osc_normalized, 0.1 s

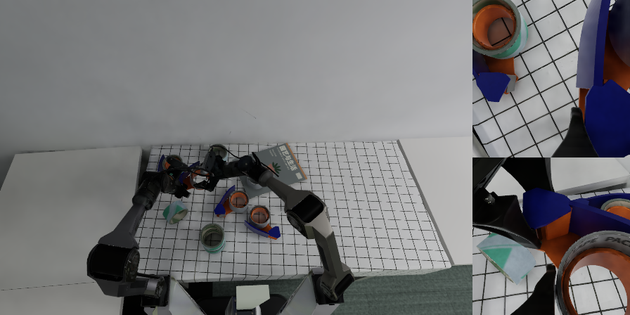R 379 152 167, 17 81 -56, 98 -21 -2, 83. L 337 234 158, 37 -10 -93, -50 -86 -11, 43. Camera -95 20 1066, 52 -1 -85, -1 -100 0

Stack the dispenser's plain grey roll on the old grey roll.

[0.011, -0.063, 0.059, -0.009, 0.002, -0.017, 0.14, 0.000, -0.004, -0.001, 0.000, 0.000, 0.000, 1.00]
